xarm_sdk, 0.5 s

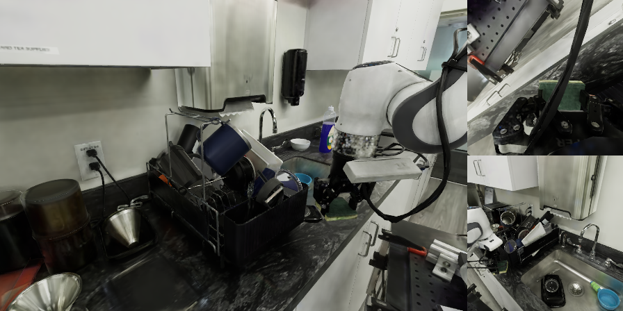R 318 19 114, 5 -6 -100, 74 67 -1, 67. Camera 251 562 442, 55 -77 -34, -82 -58 -1
arm.set_servo_cartesian([317.7, 19.3, 113.5, -179.6, 4.4, 131.9])
arm.set_gripper_position(646)

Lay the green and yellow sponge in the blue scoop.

arm.set_servo_cartesian([326.5, -58.4, 118.6, -180.0, 6.5, 132.2])
arm.set_gripper_position(496)
